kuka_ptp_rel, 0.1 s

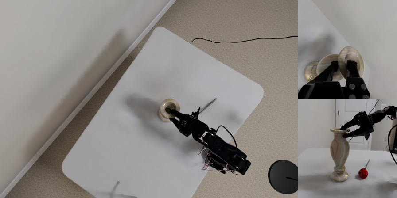R joints -6 -41 29 39 -35, 256 20 198, 87 8 -49, 45 -56 70, 14. Camera 261 136 975, 12 -12 -99, -74 -68 0

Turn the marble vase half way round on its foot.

GRIP(8.0)
